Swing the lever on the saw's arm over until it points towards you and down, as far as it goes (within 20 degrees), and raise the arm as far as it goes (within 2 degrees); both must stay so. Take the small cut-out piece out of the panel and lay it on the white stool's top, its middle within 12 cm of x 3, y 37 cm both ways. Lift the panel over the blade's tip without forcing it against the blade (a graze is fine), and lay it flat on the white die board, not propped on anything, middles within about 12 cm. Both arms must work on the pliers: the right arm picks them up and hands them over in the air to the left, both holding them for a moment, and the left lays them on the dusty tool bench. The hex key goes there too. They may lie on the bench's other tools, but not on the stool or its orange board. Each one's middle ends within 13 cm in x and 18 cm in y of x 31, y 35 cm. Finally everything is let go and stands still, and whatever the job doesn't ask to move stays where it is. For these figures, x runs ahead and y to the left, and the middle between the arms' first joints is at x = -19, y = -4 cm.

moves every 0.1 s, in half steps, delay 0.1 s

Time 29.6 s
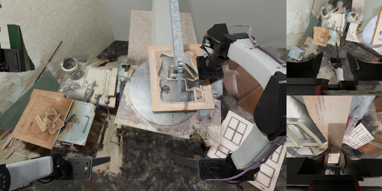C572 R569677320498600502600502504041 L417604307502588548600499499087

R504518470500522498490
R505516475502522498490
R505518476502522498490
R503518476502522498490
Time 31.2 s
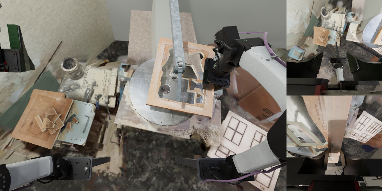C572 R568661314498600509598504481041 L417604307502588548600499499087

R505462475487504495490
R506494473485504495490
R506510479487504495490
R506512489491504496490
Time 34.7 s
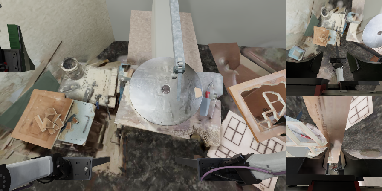C572 R647691269499600498525499403041 L417604307502588548600499499087

R525640409507558487490
R525642409507558487490
R527642409505556485490
R529642410506554483490
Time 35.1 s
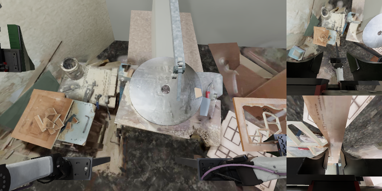C572 R645714252496600499493498400041 L417604307502588548600499499087

R527644420504548482490
R525644429502544482490
R525646450502534482490
R526646462502526482490
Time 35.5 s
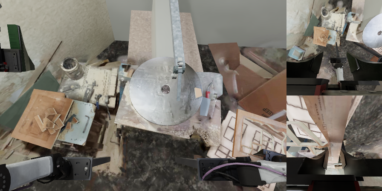C572 R642739239495600499468498405041 L417604307502588548600499499087

R537640477502516480490
R542634486500512480490
R538602492500508482490
R532574494501508484490
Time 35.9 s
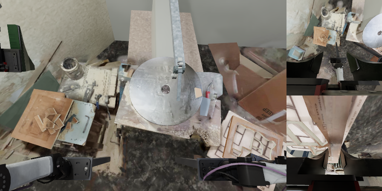C572 R643762236498600499461499408041 L417604307502588548600499499087

R524542493500506488490
R520528494500504490490
R515526495500504492490
R509528496501502494490
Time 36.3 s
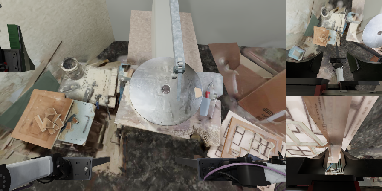C572 R645767236502600499459500409041 L417604307502588548600499499087

R505528497
R501526496
R501518496
R503510496
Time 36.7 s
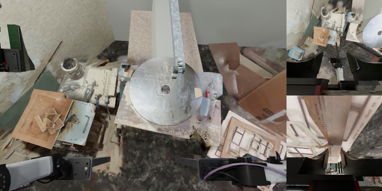C572 R645771236501600499459500409041 L417604307502588548600499499087

R505506497
R505504497
R505504497
R505504497
R502504498
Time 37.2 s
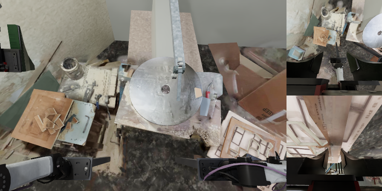C572 R646771236503600499459500409041 L417604307502588548600499499087

hold
hold
hold
hold
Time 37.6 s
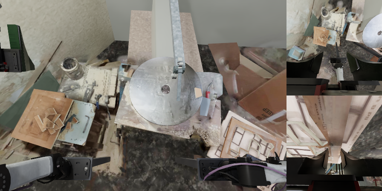C572 R646772235504600499459501409041 L417604307502588548600499499087

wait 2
R496500501
R496500501
hold
R496500501500500500522
R498500502500500500522
R496500501500500500520
R492500498
